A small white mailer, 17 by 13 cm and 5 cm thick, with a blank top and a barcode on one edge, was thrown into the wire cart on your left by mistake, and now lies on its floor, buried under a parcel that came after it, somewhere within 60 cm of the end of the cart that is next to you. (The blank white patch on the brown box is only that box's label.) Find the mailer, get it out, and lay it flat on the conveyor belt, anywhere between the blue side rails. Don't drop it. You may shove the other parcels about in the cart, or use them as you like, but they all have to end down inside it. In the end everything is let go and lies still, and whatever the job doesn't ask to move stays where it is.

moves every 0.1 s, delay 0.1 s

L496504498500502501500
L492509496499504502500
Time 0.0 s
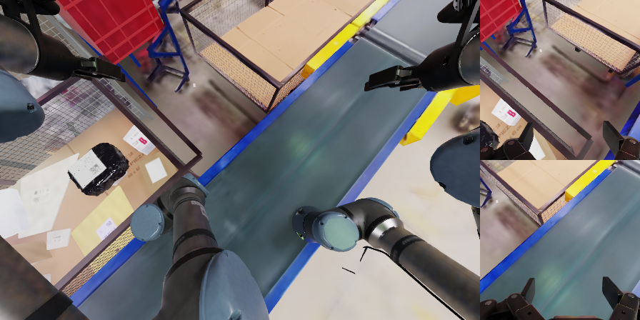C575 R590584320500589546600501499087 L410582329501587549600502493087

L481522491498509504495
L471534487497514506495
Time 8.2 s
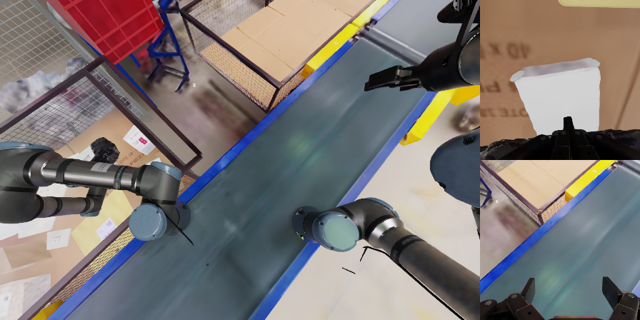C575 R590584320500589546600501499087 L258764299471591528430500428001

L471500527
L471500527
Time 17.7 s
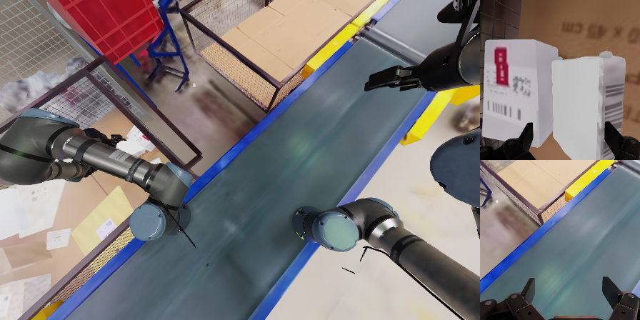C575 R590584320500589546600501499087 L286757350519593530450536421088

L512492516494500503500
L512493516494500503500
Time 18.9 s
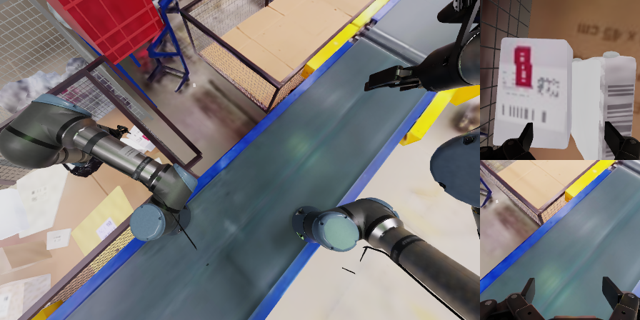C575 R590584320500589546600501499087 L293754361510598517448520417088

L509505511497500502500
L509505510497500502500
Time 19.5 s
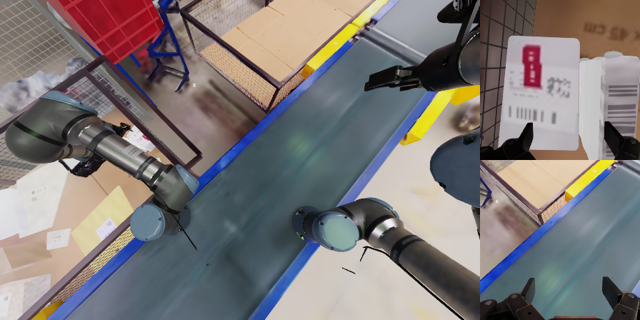C575 R590584320500589546600501499087 L295754364508599513447515416088

L504495503
L502491500
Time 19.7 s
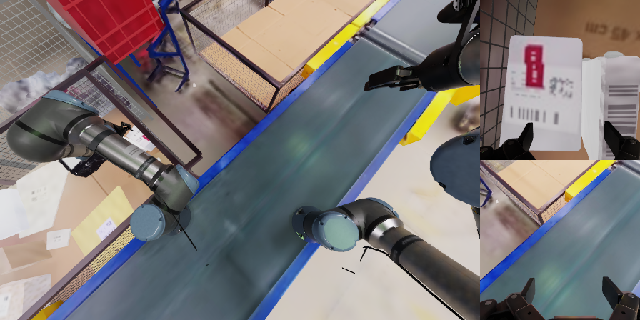C575 R590584320500589546600501499087 L296754365508599513447515416088

L501487499
L500488499
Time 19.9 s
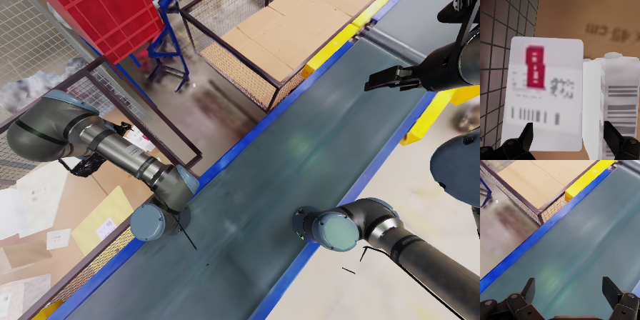C575 R590584320500589546600501499087 L296753365508599512447515416088

L500492499
L501496500
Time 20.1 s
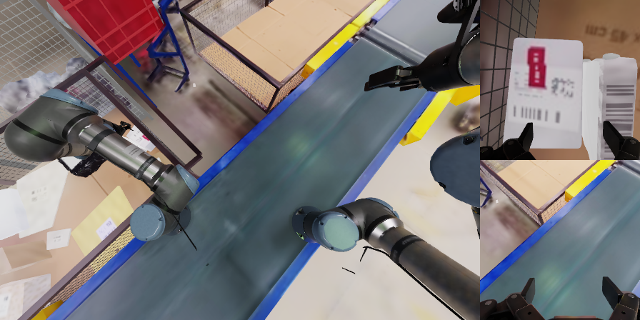C575 R590584320500589546600501499087 L296751365508599512447515416088

L501498501
L500500500
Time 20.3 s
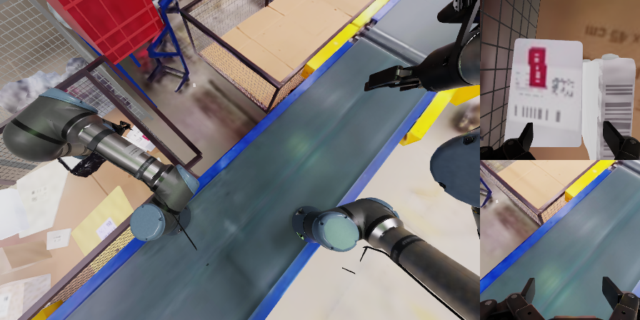C575 R590584320500589546600501499087 L296751365508599512447515416088

L500500500
hold
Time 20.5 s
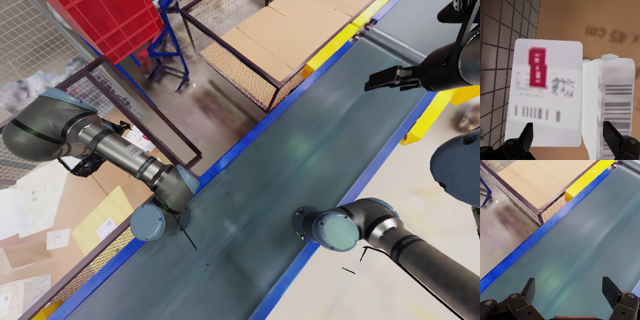C575 R590584320500589546600501499087 L296751365508599512447515416088

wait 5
L497500496
L494500491
L488500481
L483499472
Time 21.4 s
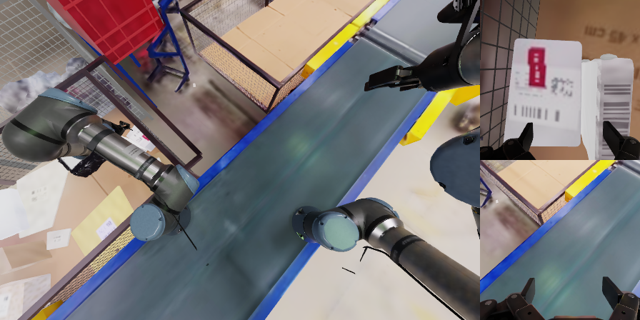C575 R590584320500589546600501499087 L295751364508599512448515416088

L479500467
L476501464
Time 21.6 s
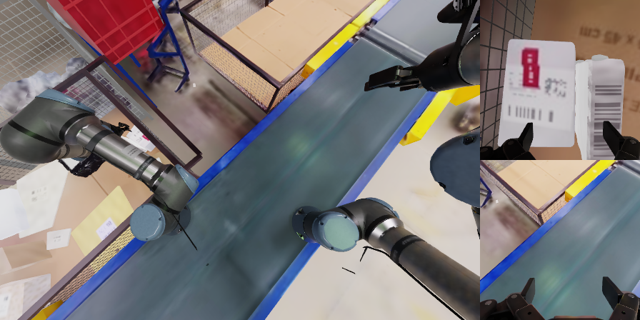C575 R590584320500589546600501499087 L293751360508599512448515416088

L480504470
L485506476
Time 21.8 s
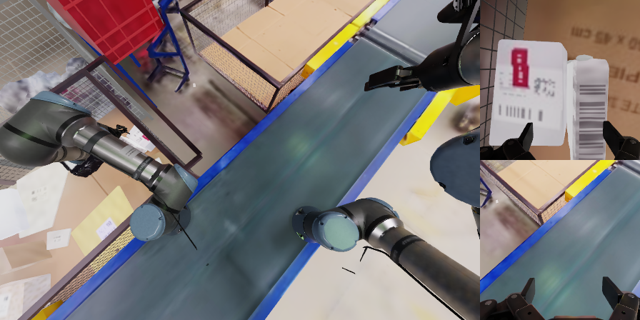C575 R590584320500589546600501499087 L290751356508599512448515416088

L490509485
L495513492
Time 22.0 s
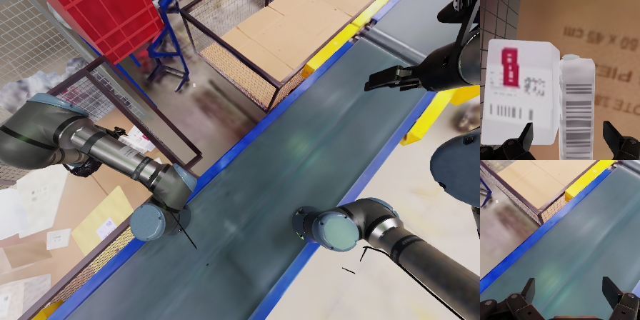C575 R590584320500589546600501499087 L288751353508599512447515416088

L499516496
L500518499
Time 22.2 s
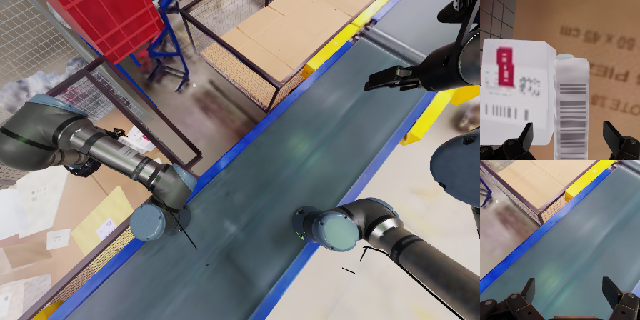C575 R590584320500589546600501499087 L288753353508599512448515416088

L501519501500500500491
L501521501500500500491
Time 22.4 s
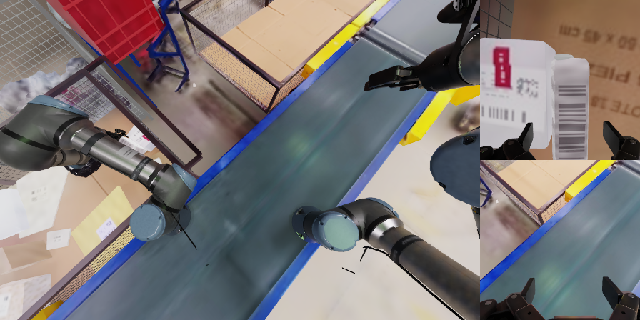C575 R590584320500589546600501499087 L288755353508599512448515416088

L502522502500500500482
L502522502500500500483
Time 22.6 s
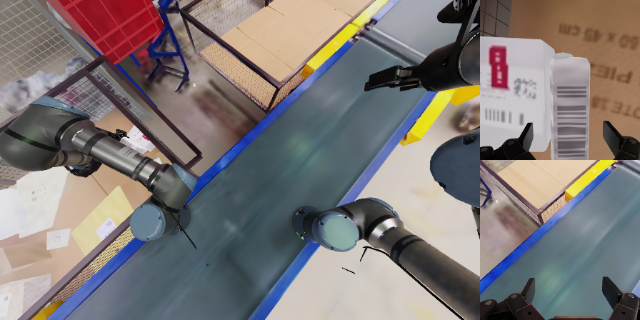C575 R590584320500589546600501499087 L288757353508599512448515416079

L502516502500500500460
L501511501500500500460
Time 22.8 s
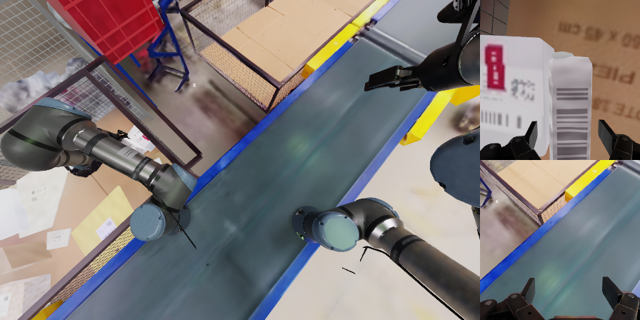C575 R590584320500589546600501499087 L288760353508599512448515416071

L501506501500500500460
L501504500500500500460
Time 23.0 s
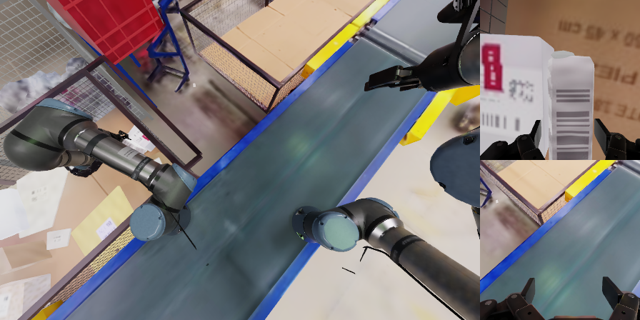C575 R590584320500589546600501499087 L288761353508599512448515416056

L501503500500500500460
L501502500500500500460
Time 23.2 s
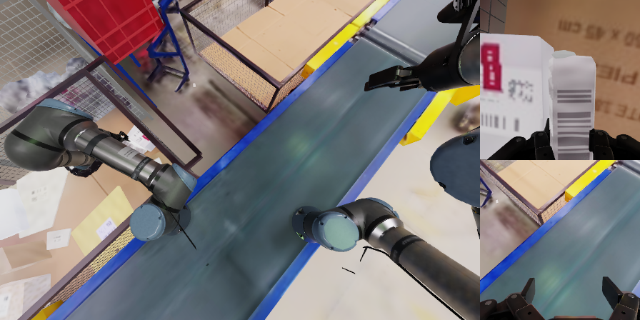C575 R590584320500589546600501499087 L288761353508599512448514416039

L501502500500500500461
L502502500500500500461
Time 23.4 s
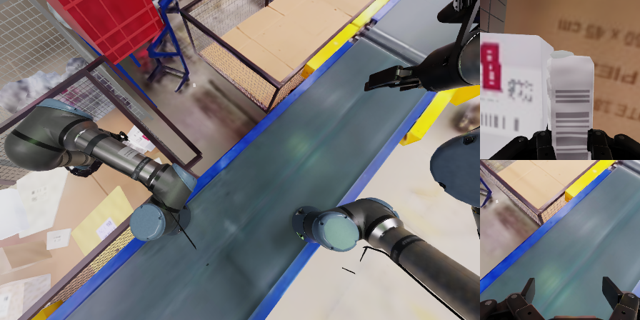C575 R590584320500589546600501499087 L288761353507599512448514416039

L502502500500500500462
L502501500
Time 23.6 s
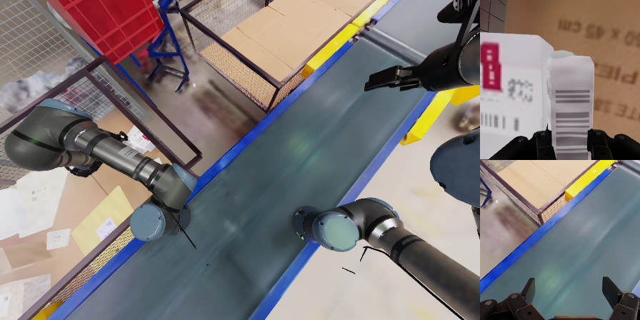C575 R590584320500589546600501499087 L288761353507599512448514416039

L501495499
L501489499
L501470497501501499490
L499451496
L497426495502502499490
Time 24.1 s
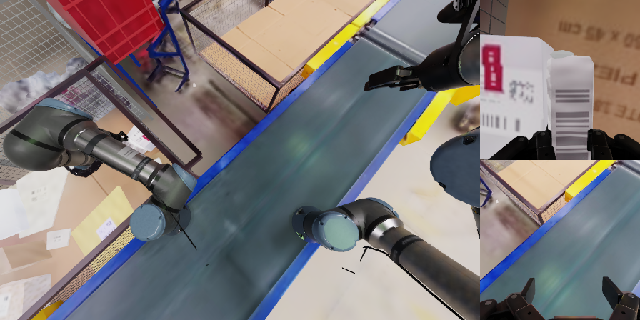C575 R590584320500589546600501499087 L289758353508599512448515416039

L496407492502502499490
L500394488502503499490
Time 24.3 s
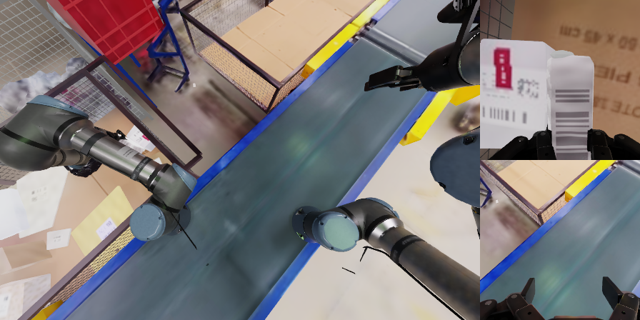C575 R590584320500589546600501499087 L288749352508599513447515417039

L505385484502503499490
L512386480503506498490
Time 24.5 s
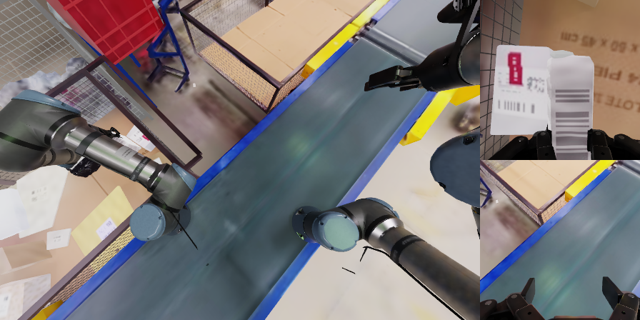C575 R590584320500589546600501499087 L288736351509599514446516417039

L518389477503509497490
L525392473504512496490
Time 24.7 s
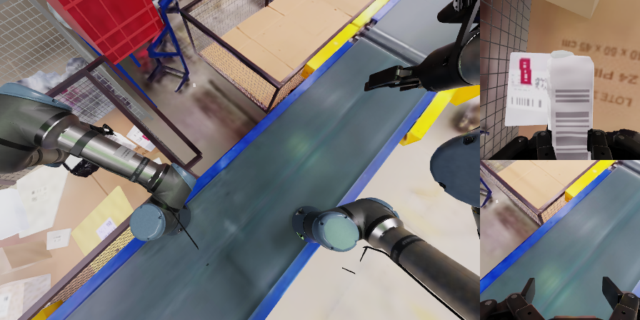C575 R590584320500589546600501499087 L289722349510598514444518419039

L531395470505514495490
L537396466506516494490
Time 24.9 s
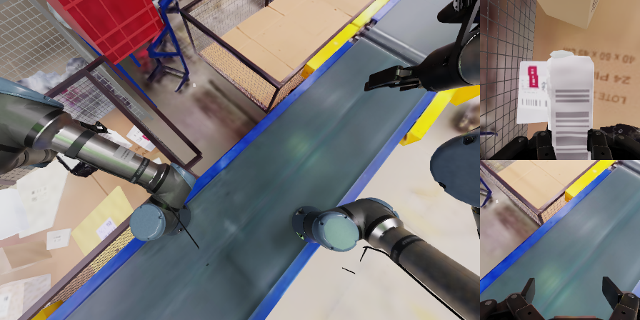C575 R590584320500589546600501499087 L292710345513598515440520422039

L542396464506517494490
L548398463506517494490
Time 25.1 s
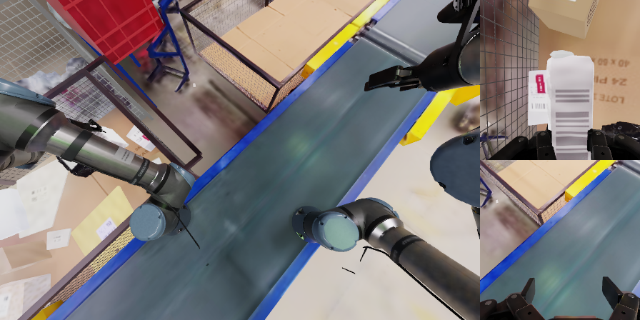C575 R590584320500589546600501499087 L297697342516597517436523427039

L552401463506517494490
L560407465507517494490
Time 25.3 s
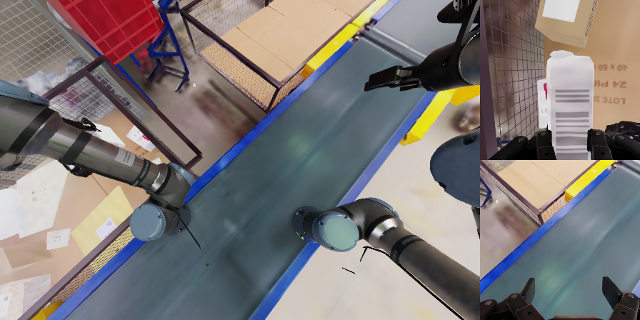C575 R590584320500589546600501499087 L302685337520596518431527432039

L565413467507518494490
L573422471506519493490
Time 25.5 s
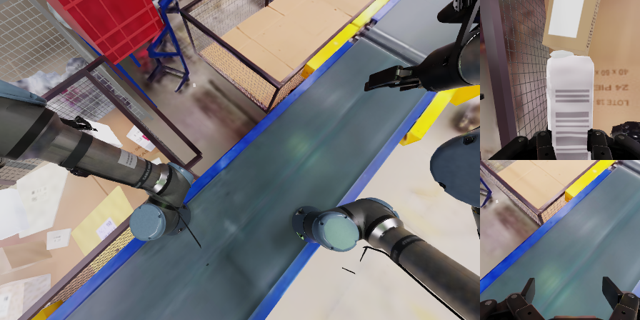C575 R590584320500589546600501499087 L309674333524595519428530438039

L578430474506519492490
L584440478505521490490
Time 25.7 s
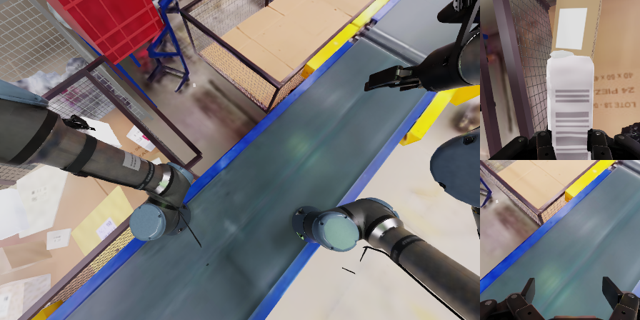C575 R590584320500589546600501499087 L318665330528594519424534445039

L589448480504523488490
L595456484504524486490
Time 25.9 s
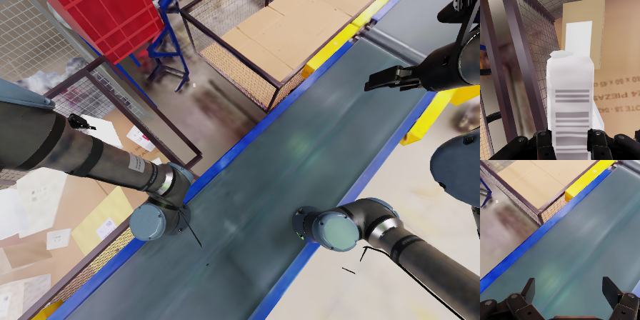C575 R590584320500589546600501499087 L328658327534592518421538452039

L601462487503525486490
L607469490503525485490
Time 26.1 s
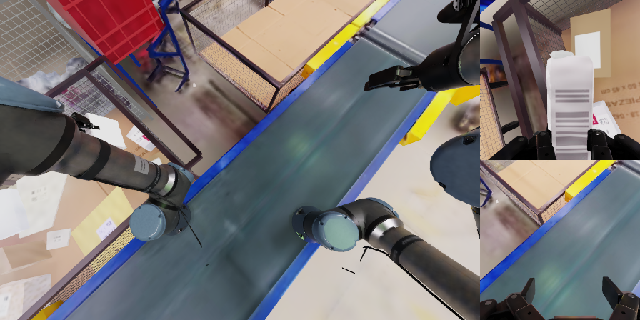C575 R590584320500589546600501499087 L339653326541590516419544461039

L612475492503526485490
L616480494503526485490
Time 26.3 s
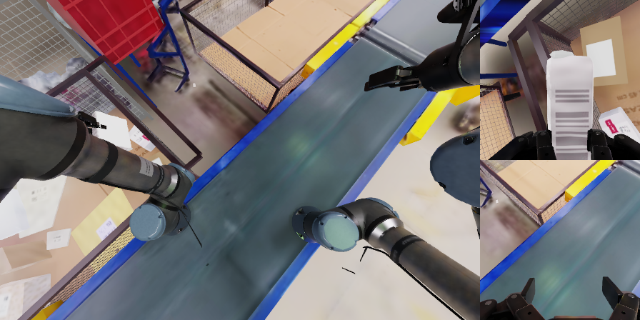C575 R590584320500589546600501499087 L352650325548587512418549470039

L618483494503526485490
L619486493503526485490
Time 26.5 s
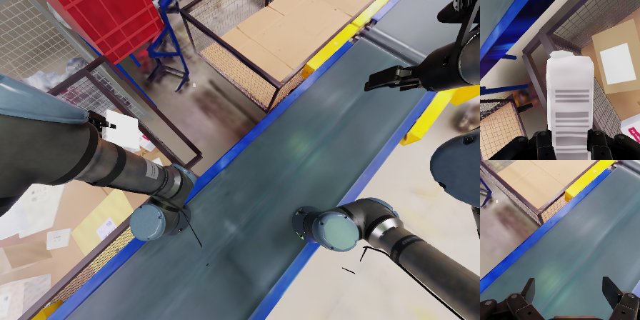C575 R590584320500589546600501499087 L366647324554584507419554480039

L619487492503526485490
L619490489503526485490
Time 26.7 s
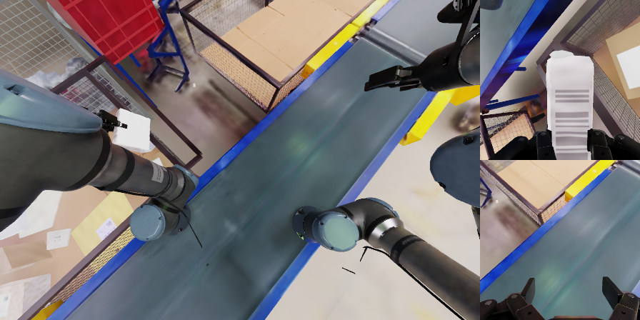C575 R590584320500589546600501499087 L380646324560580502420560489039

L619492486503525485490
L618494482503525485490
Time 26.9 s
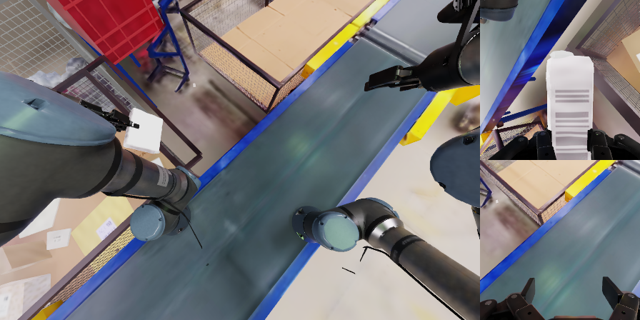C575 R590584320500589546600501499087 L394645323565576496424565498039

L617496480502525485490
L616499476500523486490
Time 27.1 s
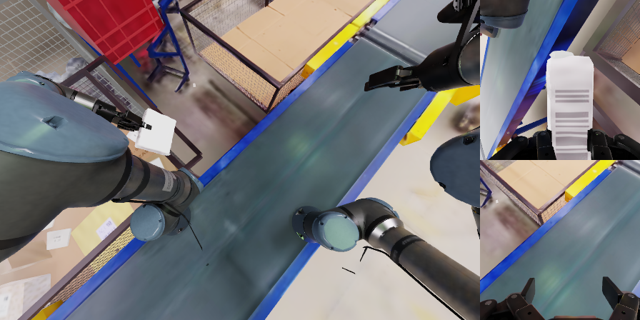C575 R590584320500589546600501499087 L408644321569572490428569507039

L615501473499522488490
L614504470497520489490
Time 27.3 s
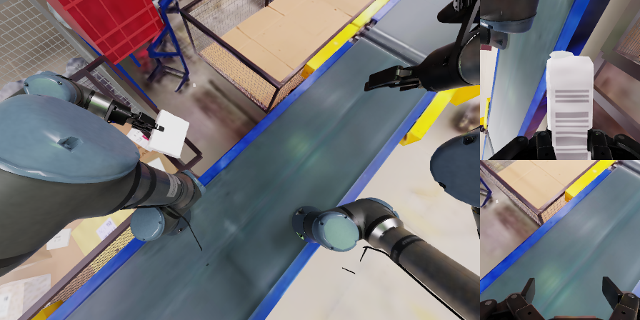C575 R590584320500589546600501499087 L422644318571568484433573514039

L613506467496519490490
L613508463496518491490
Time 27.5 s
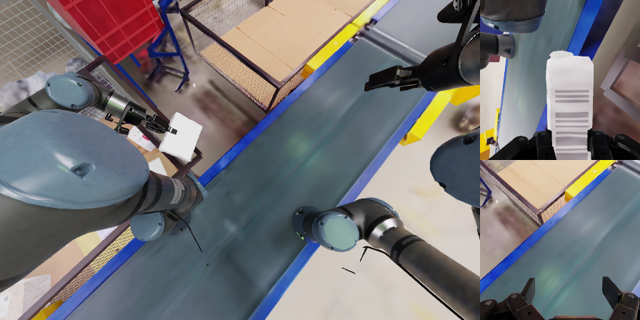C575 R590584320500589546600501499087 L436645315573565477438576518039

L612510460495518491490
L611512457495518491490
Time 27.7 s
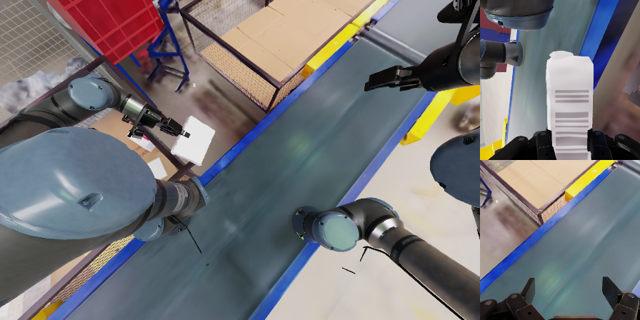C575 R590584320500589546600501499087 L449646311573562470442579521039

L610514455495518491490
L609516453495518491490
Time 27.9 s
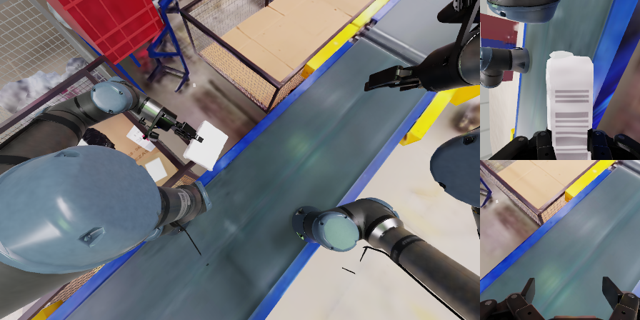C575 R590584320500589546600501499087 L463647306573558463447581524039

L609517452495518491490
L609517451495518491490
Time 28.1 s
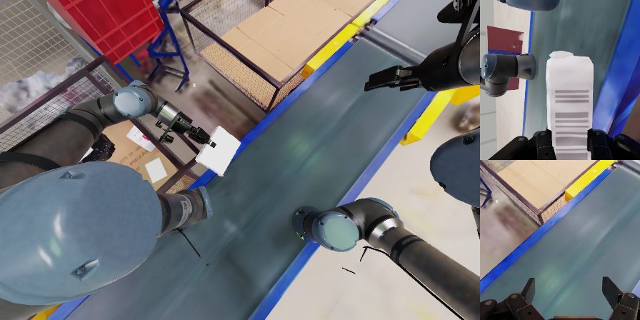C575 R590584320500589546600501499087 L476649301572555457452584526039

L609517451495518491490
L608518451495518491490
